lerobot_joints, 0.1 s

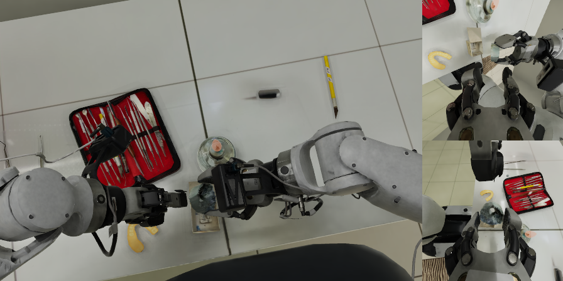R joints -43 -35 28 -115 -33 -36 27, 316 -9 141, 1 88 -48, 100 -1 0, 51. L joints 9 -29 -5 -123 -52 35 -36, 310 52 190, 0 -67 -74, 0 -74 67, 41. Camera 184 10 967, 27 -5 -96, -20 -98 0
{"right_j1.pos": -42.6, "right_j2.pos": -34.6, "right_j3.pos": 27.8, "right_j4.pos": -114.7, "right_j5.pos": -33.3, "right_j6.pos": -35.6, "right_j7.pos": 27.3, "right_grip.pos": 43, "left_j1.pos": 9.1, "left_j2.pos": -29.5, "left_j3.pos": -5.5, "left_j4.pos": -122.6, "left_j5.pos": -51.8, "left_j6.pos": 34.8, "left_j7.pos": -35.9, "left_grip.pos": 34}

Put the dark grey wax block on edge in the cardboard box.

{"right_j1.pos": -43.3, "right_j2.pos": -35.4, "right_j3.pos": 27.5, "right_j4.pos": -114.9, "right_j5.pos": -34.3, "right_j6.pos": -35.2, "right_j7.pos": 26.3, "right_grip.pos": 34, "left_j1.pos": 9.2, "left_j2.pos": -29.8, "left_j3.pos": -5.3, "left_j4.pos": -122.4, "left_j5.pos": -51.7, "left_j6.pos": 34.8, "left_j7.pos": -35.7, "left_grip.pos": 34}
